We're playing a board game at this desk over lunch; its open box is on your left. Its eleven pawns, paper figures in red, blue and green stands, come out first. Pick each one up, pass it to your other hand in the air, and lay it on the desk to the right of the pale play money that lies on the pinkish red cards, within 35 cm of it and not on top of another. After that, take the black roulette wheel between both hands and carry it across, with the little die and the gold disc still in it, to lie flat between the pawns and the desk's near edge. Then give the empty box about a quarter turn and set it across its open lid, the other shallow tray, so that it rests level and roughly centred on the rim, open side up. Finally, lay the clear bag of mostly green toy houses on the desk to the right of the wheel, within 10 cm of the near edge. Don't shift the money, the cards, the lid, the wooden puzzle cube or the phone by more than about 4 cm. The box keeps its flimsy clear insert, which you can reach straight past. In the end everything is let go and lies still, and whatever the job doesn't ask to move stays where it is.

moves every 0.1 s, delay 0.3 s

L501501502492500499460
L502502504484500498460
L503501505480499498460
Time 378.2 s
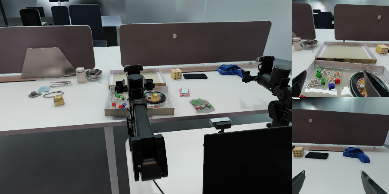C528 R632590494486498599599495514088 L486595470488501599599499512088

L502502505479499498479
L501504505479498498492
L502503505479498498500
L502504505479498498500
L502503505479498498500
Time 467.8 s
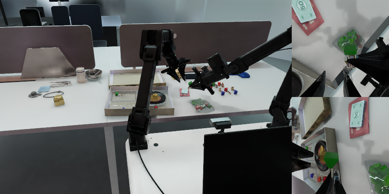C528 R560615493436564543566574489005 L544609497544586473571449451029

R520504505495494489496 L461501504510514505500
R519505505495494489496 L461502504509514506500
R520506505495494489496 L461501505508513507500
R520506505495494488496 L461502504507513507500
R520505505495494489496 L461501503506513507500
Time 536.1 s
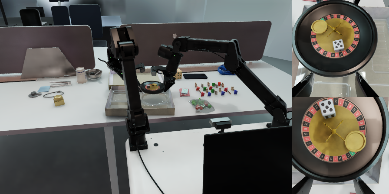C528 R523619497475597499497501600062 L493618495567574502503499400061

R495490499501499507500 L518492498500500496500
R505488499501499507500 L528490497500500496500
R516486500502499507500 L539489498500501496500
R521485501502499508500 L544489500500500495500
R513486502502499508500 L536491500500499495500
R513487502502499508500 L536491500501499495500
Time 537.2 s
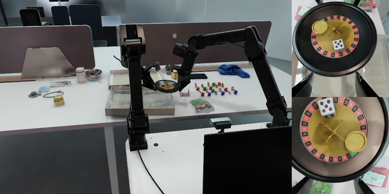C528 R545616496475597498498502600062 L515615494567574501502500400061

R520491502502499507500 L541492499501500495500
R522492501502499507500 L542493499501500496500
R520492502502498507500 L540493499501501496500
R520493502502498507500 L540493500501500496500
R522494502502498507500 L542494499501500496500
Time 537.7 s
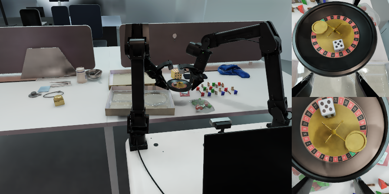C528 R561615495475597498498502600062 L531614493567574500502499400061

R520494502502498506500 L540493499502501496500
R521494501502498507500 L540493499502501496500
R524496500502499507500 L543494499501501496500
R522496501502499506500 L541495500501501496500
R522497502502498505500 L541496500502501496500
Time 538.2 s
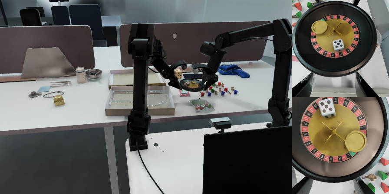C528 R577615494474597498497501600062 L547613492567574501502499400061

R525498500501498505500 L543496499502501496500
R524499500501499505500 L542496499502501496500
R524500500501499505500 L542496500501501496500
R526501499500499505500 L544497500501501496500
R524501499500498505500 L542497499502502495500
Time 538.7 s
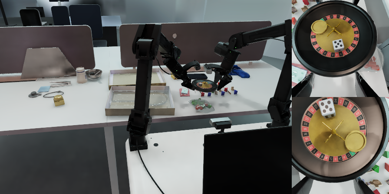C528 R593615493474597499497500600062 L563614491567574501502500400061

R525503498500498505500 L542498499502501495500
R526506498500498505500 L544499500502501495500
R524506497500498505500 L542499500502501495500
R523509496500498505500 L541502500503501495500
R524511496500499505500 L542504501503501495500
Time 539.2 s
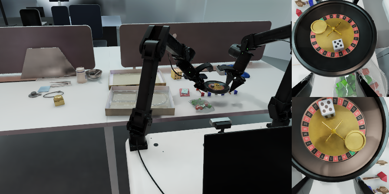C528 R609617493474596498498501600062 L579617491567575501502499400061

R521512496500499505500 L540504501503501495500
R517516497500498505500 L536508502503501495500
R515522498500498505500 L534513503503501495500
R508523498500499505500 L526514503504501495500
R500520498500499505500 L519511504504500495500
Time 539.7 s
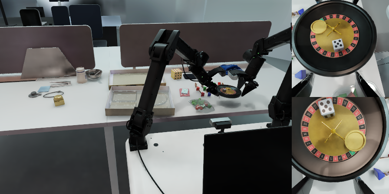C528 R623623491474596498498501600061 L593623489567574500501499400061

R494515499500499505500 L513506505504500495500
R493514499500499505500 L511505504504501495500
R492509498499499505500 L511501503504501495500
R492504498499500505500 L511497504504501495500
R496502497499500503514 L506499503503500497509
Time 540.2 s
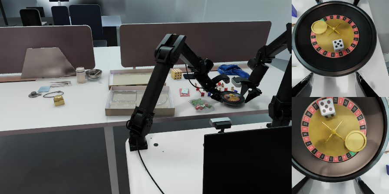C528 R627633491474596498497501600061 L597632489567575500502499400061

R500502497499500501509 L502503501501500500509
R505500496 L497502501501500501506
R510499495498500499500 L492500503501499501500
R510483494 L492482506
R508468494497500499500 L493464509503498499500
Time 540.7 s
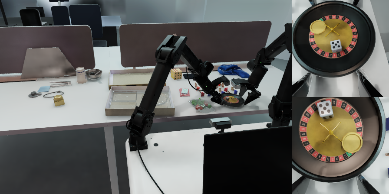C528 R628634492473596500497499600071 L597634488566576499501497400070

R505472492497502501517 L491459510501491501470
R502486490497505504517 L486467509498484504470
R500493490497507506510 L477480509496479508482
R500493492498507506500 L473485510496478508500
R500493493498508507500 L470490510496477508500
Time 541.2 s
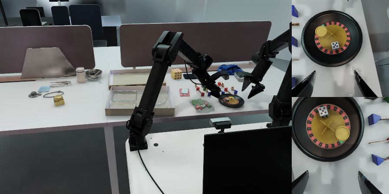C528 R630624493471596502499498600086 L593623487564577500507494400043

R500494493498508507500 L468492511496477508500
R499494493498508507500 L468493511496477508500
R499493493498507507500 L467494511496477508500
R499493493498508507500 L467496510496477508500
R499493494498508507500 L466496509495477508500
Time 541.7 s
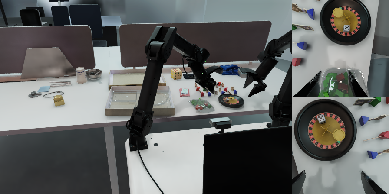C528 R631620493463592508511495599087 L580618487552585508538486408041

R498494494499508507500 L466496510496477509500
R498494494499508508500 L466497510496477509500
R499493496499508508500 L466498509496478509500
R499493497498508508500 L466498509496478508500
R499494497498507507500 L466498509496478509500
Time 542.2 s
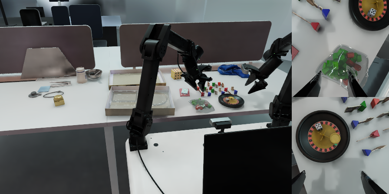C528 R631616494455588516523494597087 L566617487537592511566483427041

R499493497499507507500 L466498509497478509500
R499493497499508508500 L465499509497478509500
R499494498499508508500 L465499510497477509500
R499495499499508508500 L465500509497478509500
R499495500499507507500 L468500509497480509500
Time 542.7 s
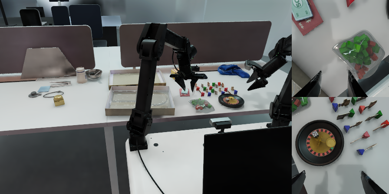C528 R632612495448582524534495594087 L552617487522597508586485452041

R499497499498505506500 L476500508499485507500
R499499499498505505500 L480501508500487506500
R500499499499505505500 L481503508500487506500
R500499499499505505500 L481503508500488507500
R499500498499504504500 L484502509500490506500
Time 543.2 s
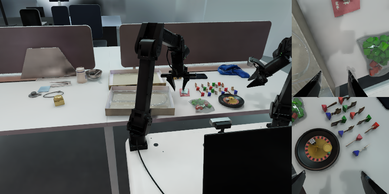C528 R632609497444578530543497590087 L542617487511599503597490476041

R499501497498502503500 L489501508501493505500
R499501498498502504500 L489502508501492505500
R499501498498503504500 L488503508501491506500
R499501499498504504500 L487504508500490506500
R500501498498504504500 L486504508500489506500
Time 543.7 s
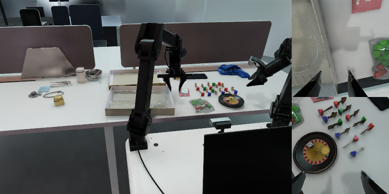C528 R633609498443575533547497588087 L537617486506600499599494488041

R500501498499503504500 L488503508501491506500
R499501497499502503500 L491502508502495505500
R498501496498501502500 L493501508503497504500
R498501496498501502500 L494501508504498503500
R498502496498501502500 L494501508504498503500
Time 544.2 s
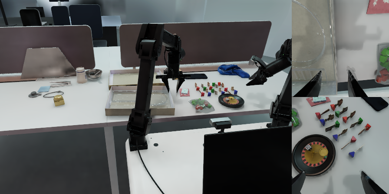C528 R633608498441572536551498586087 L535619486502600495600498499041

R499502496 L494501508504498503500
R500501498 L496500507503499502500
L498500504
L499500502
hold
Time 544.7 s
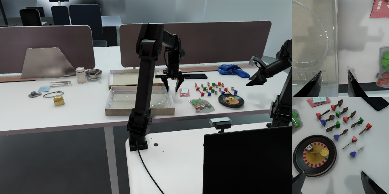C528 R633609498441572536552500586087 L534619488499600497600501501041

hold
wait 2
L500514500
L501527500
L502529500
L502525501
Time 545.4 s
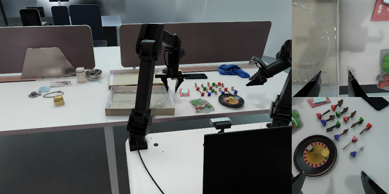C528 R633609498441572536552500586087 L533620488499600498600501501041

L502516502
L501511502
L501506501
L500504500
L500502500500501500460
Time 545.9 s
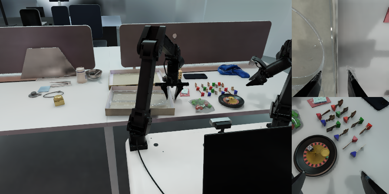C528 R633609498441572536552500586087 L534630488499600498600501501041

L500502500499501500460
L500501499499501500475
L500501499500501500495
hold
hold
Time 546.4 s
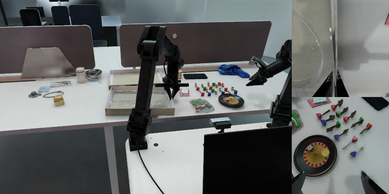C528 R633609498441572536552500586087 L534631488499600498600501501002

hold
L500494499
L500488500
L500475500
L500464501
L498466499
L497475498
L497487498
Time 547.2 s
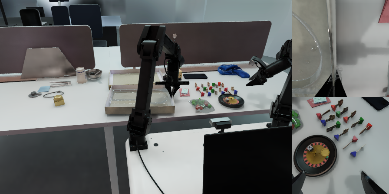C528 R633609498441572536552500586087 L534625489500600499600500500002

L498492499
L499495500
L499495501
L499495501
L499495501
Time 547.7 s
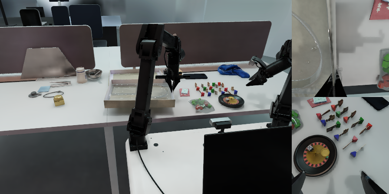C528 R633609498441572536552500586087 L534620488500600498600500500002

L499496501
L499497501
L498499501
hold
hold
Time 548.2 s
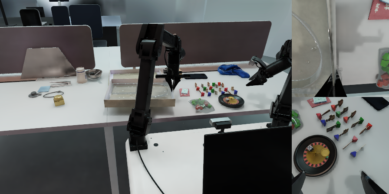C528 R633609498441572536552500586087 L534619488500600498600500500002

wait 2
L498500502500506500499
L496500503500512500499
L494500505500519500499
L493500506499522500499
L490501507499524500499
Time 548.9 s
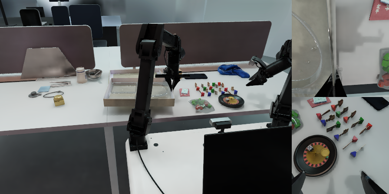C528 R633609498441572536552500586087 L533618489499600499600501495002

L488503507499524500499
L487503508499524500499
L486502509500524500499
L484502510500524500499
L482502512500524500499
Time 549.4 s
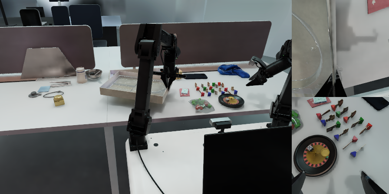C528 R633609498441572536552500586087 L528618492499600498593501463002

L480503514500524500499
L478503514500524499499
L477503516500524499499
L477502518500524499499
L476503520500525499499
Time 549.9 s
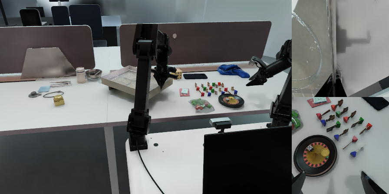C528 R633609498441572536552500586087 L518618497498600499575500434002

L475503521500525499499
L473504523500525498499
L473504524500525498499
L474504526500524498499
L475504527500523498499
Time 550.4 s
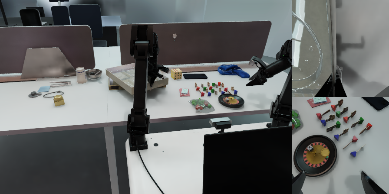C528 R633609498441572536552500586087 L504619506498600498548499412002

L485504519500517497499
L484505519500516497499
L482504524501518497499
L487504520501514497499
L497507509501507497499
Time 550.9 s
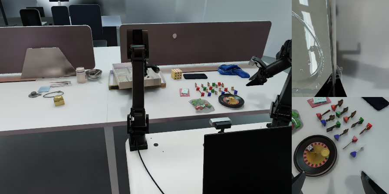C528 R633609498441572536552500586087 L492620516498600497520498402002

L505510503500503497499
L507511503501503497499
L507510502500503497499
L507508501500502496499
L507506501500502496499
